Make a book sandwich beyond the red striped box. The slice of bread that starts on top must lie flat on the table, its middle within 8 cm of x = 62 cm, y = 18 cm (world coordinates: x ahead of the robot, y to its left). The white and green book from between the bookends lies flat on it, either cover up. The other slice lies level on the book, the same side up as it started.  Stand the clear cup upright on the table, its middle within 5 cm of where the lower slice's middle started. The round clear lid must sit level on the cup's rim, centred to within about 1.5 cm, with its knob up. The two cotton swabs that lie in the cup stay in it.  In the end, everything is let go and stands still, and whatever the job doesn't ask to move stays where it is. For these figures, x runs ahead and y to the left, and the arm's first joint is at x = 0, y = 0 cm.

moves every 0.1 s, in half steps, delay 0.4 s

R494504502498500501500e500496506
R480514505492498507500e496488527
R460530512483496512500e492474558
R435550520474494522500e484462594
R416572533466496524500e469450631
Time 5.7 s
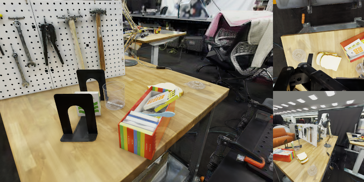C528 R578490382497600496419496442088e645418284

R404592546460498526500e443446661
R403614561459504523500e414448680
R410636577463510515500e380456687
R428656592470516506500e349472683
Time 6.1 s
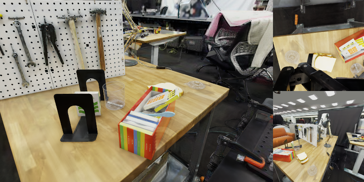C528 R573495382491599489420486442088e645415291

R450670608480522496500e323490667
R479674624491524486500e301508642
R510668640505524477500e290528614
R534650653518522473500e288544585
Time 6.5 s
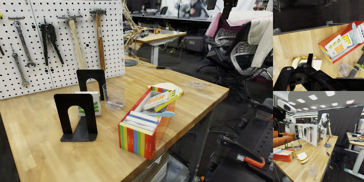C528 R560512388478593470421465449088e636409313

R552622664531520468500e293556556
R564584673541516465500e301564524
R562546669546508463500e318566501
R552514651546504467500e346564487
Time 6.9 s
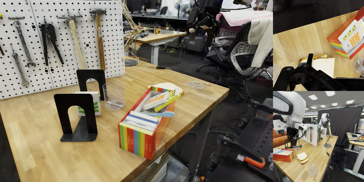C528 R558537402478592467414466462088e612409332

R538494624540500474500e377556481
R525488591530498481500e412544484
R513488557517498488500e446530489
R505492534511498494500
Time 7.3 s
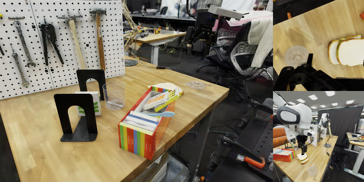C528 R567550423490598485407485467088e589416337

R503492520506498498500
R499492515
R498492513
R496492512
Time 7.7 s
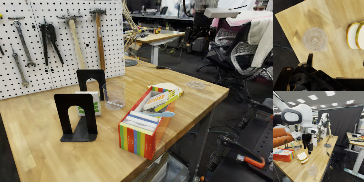C528 R571549435500600498406499467088e576421335

R497494510
R498496505
hold
hold
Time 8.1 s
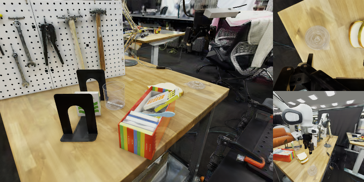C528 R572549436501600499406500467088e575422335

hold
hold
hold
hold
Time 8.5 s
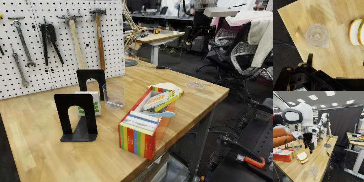C528 R571548437500600500406500466088e574422335

R506516504500500500493
R511530509500498500493
R527566518500496500476
R543596527500496500482
R550618534499496498468
R550628536499496498478
R534628531499496498483
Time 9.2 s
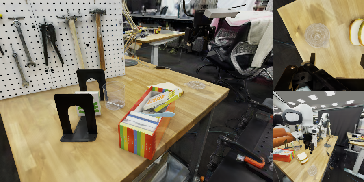C528 R572550438500600500406500465080e573424336

R517626526499496498493
R503616522499498498495
R496606518
R493592517
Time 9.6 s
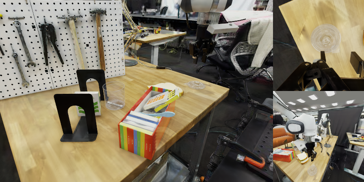C528 R579565441499600500407500464048e569431345

R493580517
R494564515
R494550513
R494532508501500504491
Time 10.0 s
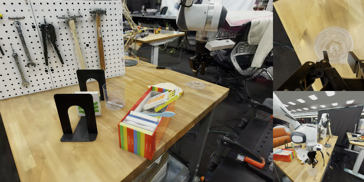C528 R581582443501600500407501463041e564441354

R495518504501500504491
R497510497501500504487e510498511
R501514491499500503494
R502514489499500503489
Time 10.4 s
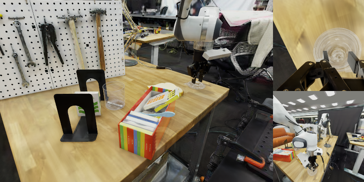C528 R581591444502600500407502462039e562448358

R504514486498500501494
R504514486498500501475
R504514486498500501475
R504514486498500501475
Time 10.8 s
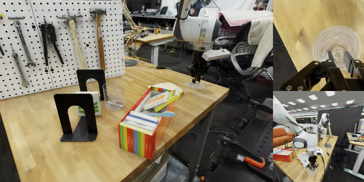C528 R580591444501600501407501462025e562448359

R504514486
R504514486
R504514486
R504514486
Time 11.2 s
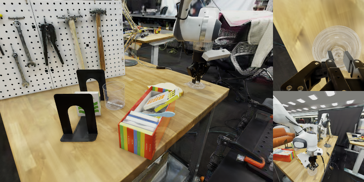C528 R580591444501600501407501462025e562448359

R504514486
R504514486
R504506486
R504498486
R504498486
R504500486
R504500486
R504500486
R504500486
R504500486
R504500486
R504500486
R496486499
R487474513
R473470537
R456468557
R441472575497504503490
R438482585494506502490
R449500574494506500490
R465514563493504498490
R479528543492504496490
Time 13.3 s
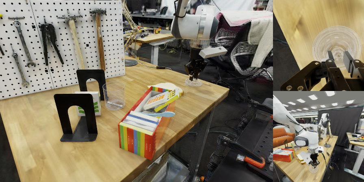C528 R576588450501600503408502460025e562449359

R485534530492504496490
R489528518493504498490
R491516510493504498490
R493506504494506500490
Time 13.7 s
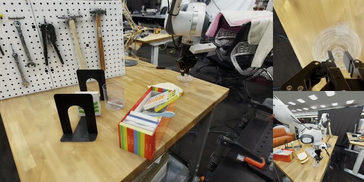C528 R568587460499600503408500461025e561453362

R492500503494506500490
R494500500494506500490
R493500498494504500490
R496498499494504500490
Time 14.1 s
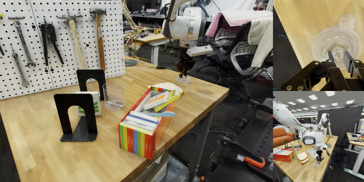C528 R567591463501600503408502460025e560458365

hold
hold
hold
hold
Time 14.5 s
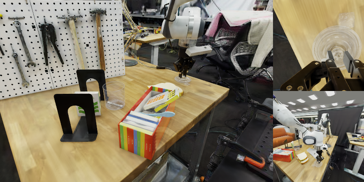C528 R567591463501600502408501462025e561459365

hold
hold
R499500498500500500514
R499498498
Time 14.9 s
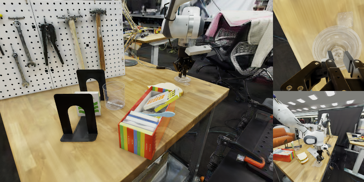C528 R566591463501600500407500463025e561459366

R498492501500500500519
R498484505500500500512
R488458508500500500510
R482434510500500500507
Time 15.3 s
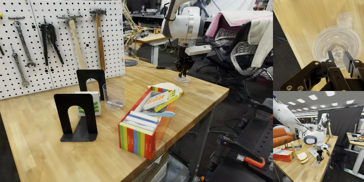C528 R566591463501600500407501463029e561459366

R459424497501500502512
R434424480501498502508
R400454456501498502513
R378484440500498500507
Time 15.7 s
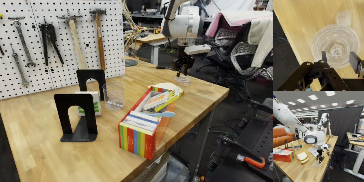C528 R566590464501600500407501463049e561458365

R368508431499498498513
R366522430501498497507
R386532438501498497508
R403538451
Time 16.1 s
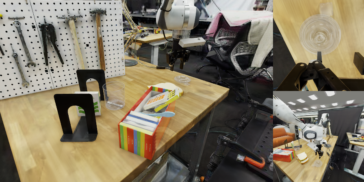C528 R555581463499600500408499462064e560455362

R431546460
R448548467
R473544471506500498500
R488540472508500499500
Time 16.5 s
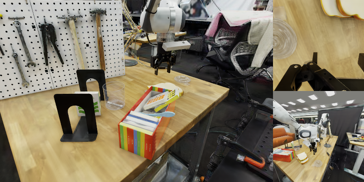C528 R534584451499600498408498461075e554456354

R503532472508502499500
R514528466507502502500
R514518474507502502500
R512508485507502502500
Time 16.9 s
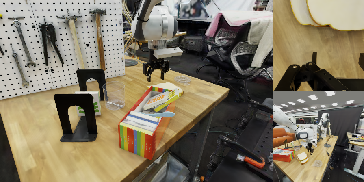C528 R526591444501600497408499460076e551459351

R508500493508500504500
R506496498508500504500
R504494499508500504500
R504494499506500504500
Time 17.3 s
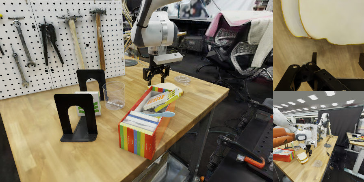C528 R526595440502600497408500460076e550460349

R502494495
R502492495
R503492497
R502492499
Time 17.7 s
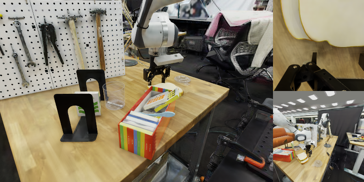C528 R527596440501600499408501461076e549460349

R503494501
R501496502
hold
hold
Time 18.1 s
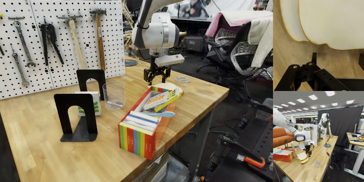C528 R527595439500600500408500461076e549459348

hold
hold
hold
hold
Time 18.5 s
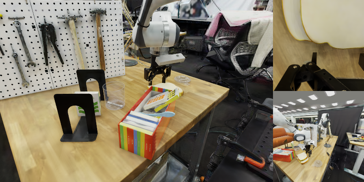C528 R527594439500600500408500461076e549458348

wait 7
R505500490
R510496480499498498500
R514496468499492498500
R515494459500486500500
R510490448501470502500
R508486442503456503500
R507484434503444503500
R509484427501438504500
R514484425501436504500
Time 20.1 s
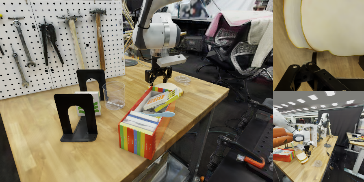C528 R529596435502600499410501456076e549458346

R521482425501434504500
R530482428501436504500
R535480431501436504500
R542480437501438504500
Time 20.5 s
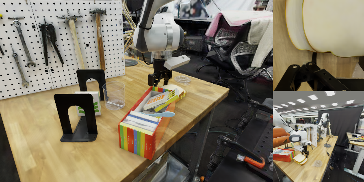C528 R530596427502600500425501433076e550453342

R545480440502438506500
R549482447500442506500
R551482453500444506500
R555480462500448506500
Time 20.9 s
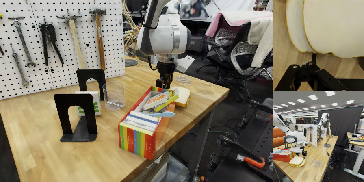C528 R534596417502600500451501413076e552447340

R555480469501450508500
R556480472503452508500
R557482476503454508500
R559482482503456508500
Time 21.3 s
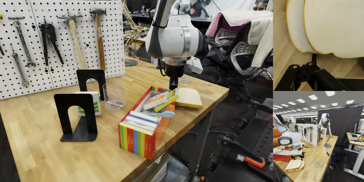C528 R543596409503600499479500402076e556442341

R559482488503458508500
R559482494502460506500
R559484501504462505500
R537482502504474505500
